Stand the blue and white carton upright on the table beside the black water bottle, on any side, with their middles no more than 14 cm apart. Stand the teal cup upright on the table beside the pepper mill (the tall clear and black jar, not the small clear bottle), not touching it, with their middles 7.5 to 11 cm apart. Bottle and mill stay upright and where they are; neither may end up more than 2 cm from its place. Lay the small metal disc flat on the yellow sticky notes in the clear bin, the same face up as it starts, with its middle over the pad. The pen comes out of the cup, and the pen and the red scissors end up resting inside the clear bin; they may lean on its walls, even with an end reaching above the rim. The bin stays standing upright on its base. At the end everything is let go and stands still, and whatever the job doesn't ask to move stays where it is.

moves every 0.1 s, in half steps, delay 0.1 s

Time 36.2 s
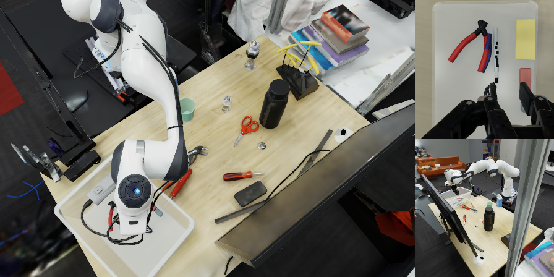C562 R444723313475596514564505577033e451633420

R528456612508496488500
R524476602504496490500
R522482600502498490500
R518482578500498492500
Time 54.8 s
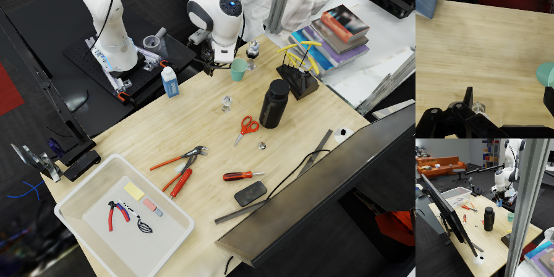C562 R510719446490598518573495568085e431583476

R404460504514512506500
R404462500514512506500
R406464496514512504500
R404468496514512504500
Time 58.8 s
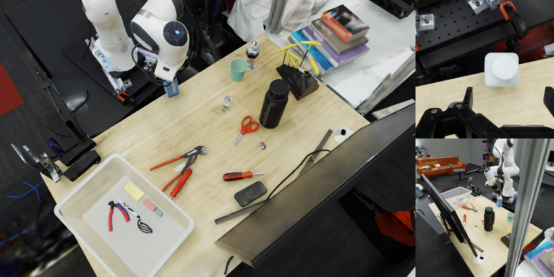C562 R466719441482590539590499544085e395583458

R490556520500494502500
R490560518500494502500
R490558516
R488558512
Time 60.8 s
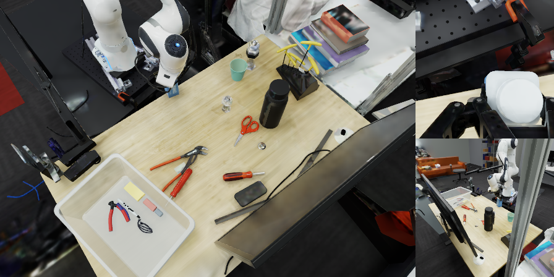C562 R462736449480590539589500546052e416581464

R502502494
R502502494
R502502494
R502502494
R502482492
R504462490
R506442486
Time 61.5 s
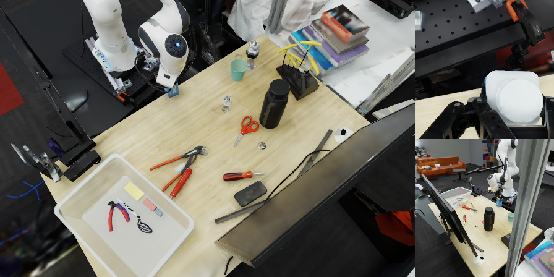C562 R462736448479590537588501548052e413582463

R510424490
R512430496504506498490
R510442498504506498490
R506458498504506498490
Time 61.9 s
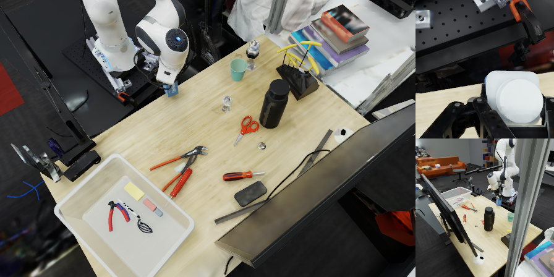C562 R463730446480591537588500548052e405582460

R502468500
R498474500
R496476500
R498480498
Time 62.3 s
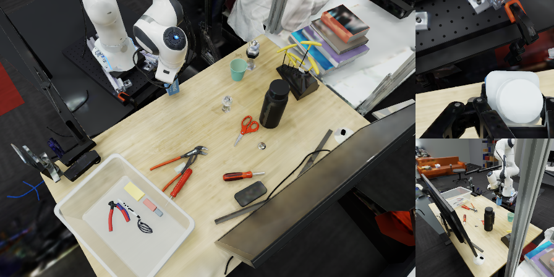C562 R463728447480591538588499547052e401582459

R500484498
R500490498
hold
hold
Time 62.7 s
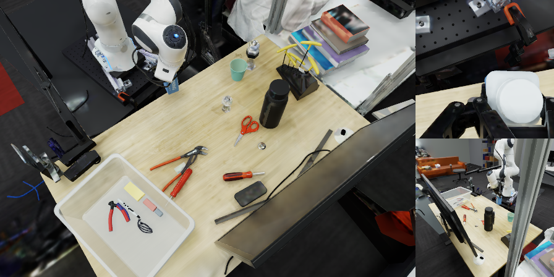C562 R463726446481590539589499546052e398583458

hold
R498504500
R498504500
R498504500
R498504500
R498504500
R498504500
R498504500
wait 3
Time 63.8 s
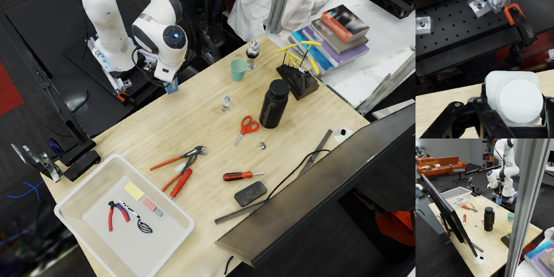C562 R463726446480590538589500546052e398583459

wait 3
R506486502500506500490
R510470500500514500490
R524452498500528500490
R538434494502540498490
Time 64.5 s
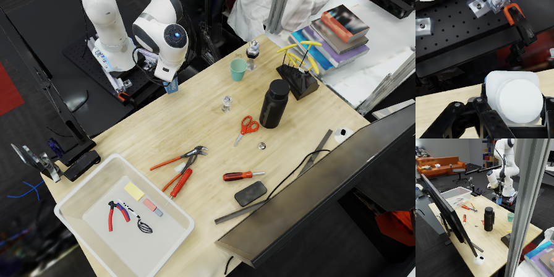C562 R463725446480590538591502542052e397583459

R558422490502550496490
R574416490504556494490
R584420490506556494490
R588428490506554496490
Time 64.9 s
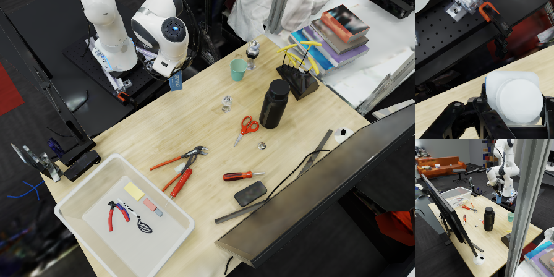C562 R473716444491591540598501519052e392583459

R570444492506542498490
R574454490504540500490
R580460490504542500490
R578466490504538502490
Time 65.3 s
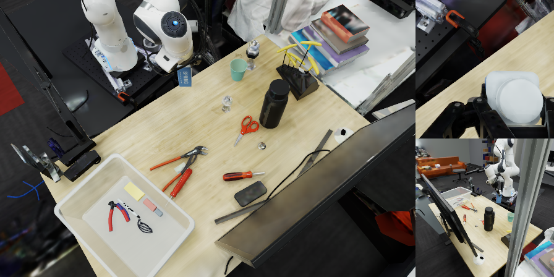C562 R483709443501591542600500498052e392583459

R588474484502540502490
R598480480500542500490
R596486476498540500490
R600492472498540500490
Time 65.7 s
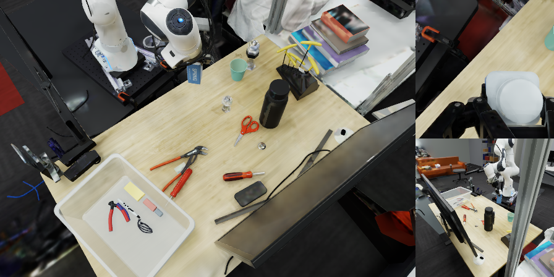C562 R495705442509590543598500480052e398582460

R604496468498542500490
R600498466498540500490
R602502462496542500490
R604504458496542502490
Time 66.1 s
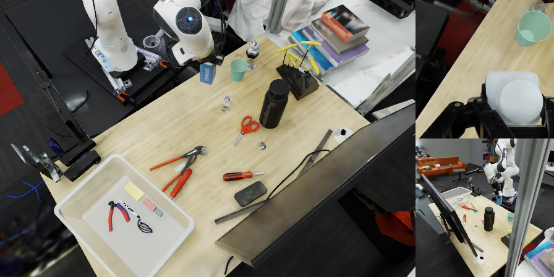C562 R508704441516589542593501463052e409581463

R600504458496540502490
R602508454494542502490
R604514448494544500490
R594514450494542500490
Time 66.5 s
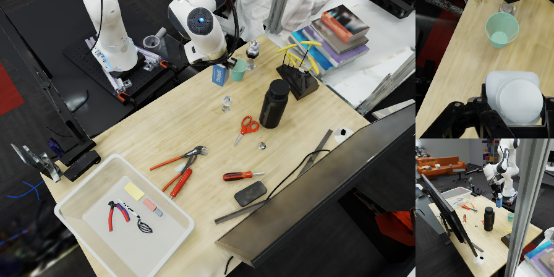C562 R521704438523589539584502446052e422582469

R592524444492544500490
R594530442492546502490
R578526448492538500490
R574538450492538502490
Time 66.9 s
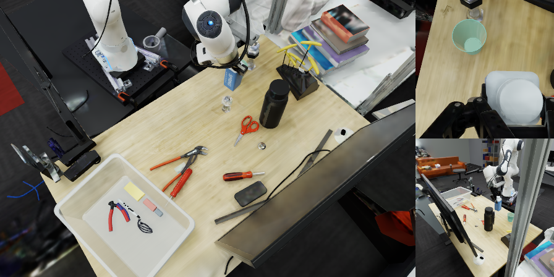C562 R533707434530589534572502431052e435585476

R570546448492542500490
R562562448494544500490
R552574448494544500490
R538582452494540500490
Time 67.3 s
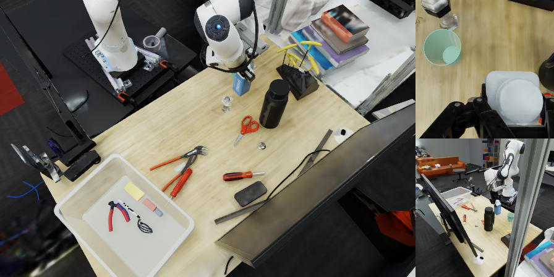C562 R541715432535590528558503419052e447590481

R530582456494534500490
R520560460494526498490
R516550462494520498490
R514538464494516496490
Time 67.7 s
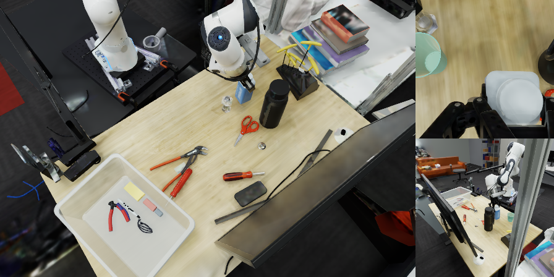C562 R543726430536590523548503412052e456596484

R512532466494514496490
R510528466494512496490
R508524466494508496490
R506522468494506494490
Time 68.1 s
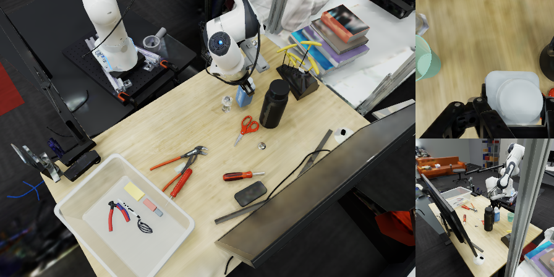C562 R544731430536591522544504410052e459599485

R506518468492506494490
R506516468492504494490
R504516468492504494490
R504512468492504494490
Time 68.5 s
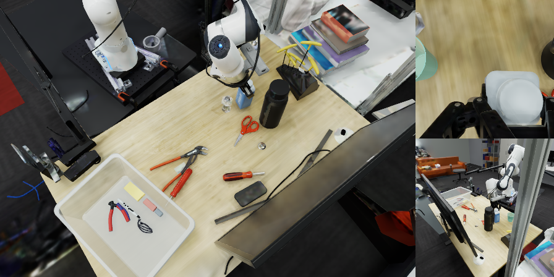C562 R545734430537590522543504410052e461601485

R504510466492504496490
R504506468492502496490
R504502468492502494490
R504500468494502494490
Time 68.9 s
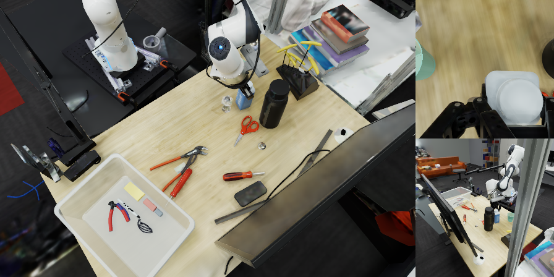C562 R545736430537591521543504410052e462602485

R502500468494504494490
R502500468494504494490
R502498470494502494490
R500498476494502496490
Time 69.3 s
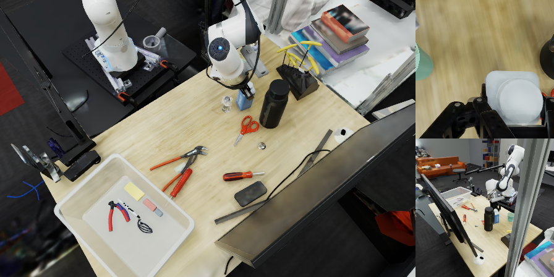C562 R545736429538590520542503409052e462602485

R500498484
R502498494
R502500500
hold
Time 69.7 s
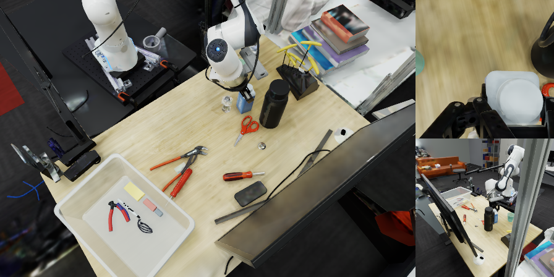C562 R545735426539590518541500409052e463602484

hold
hold
hold
R498500500500500500535
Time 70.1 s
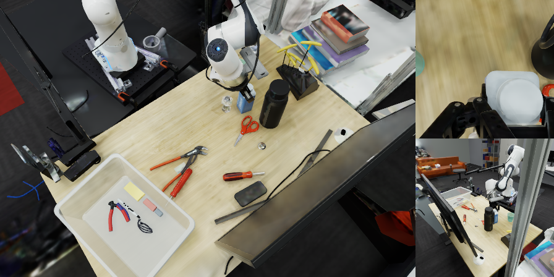C562 R545736426539590518542500409052e463602484

R498500500500500500535
R498500500500500500535
R498500500500500500527
R494502502500500502518
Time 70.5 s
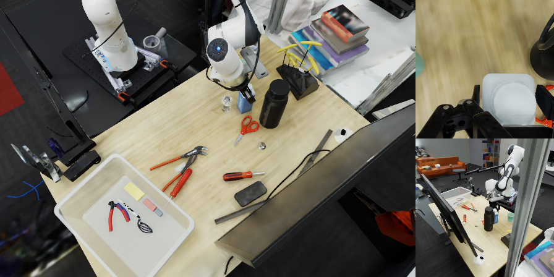C562 R546735426540590518541500409079e463602484

R494502502500500502508
R494502502
R494502502
R494502502
R494502502
R494502502
R494502502
R494502502
R490482498
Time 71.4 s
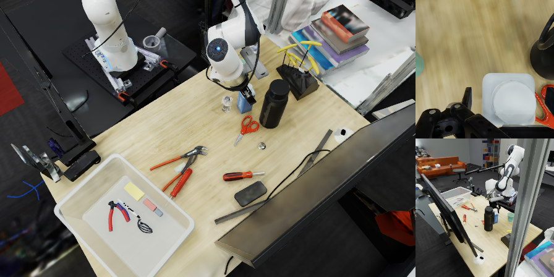C562 R545735426540590518541500409087e462602484

R484464496
R476434488500494502460
R468410484502492502460
R468414470504486504460
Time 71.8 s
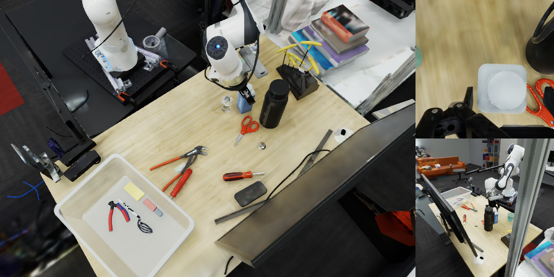C562 R543732423537591516544498410079e461600484

R468428460506484504471
R472464444506482506481
R480494432504480506491
R492514426502478506500
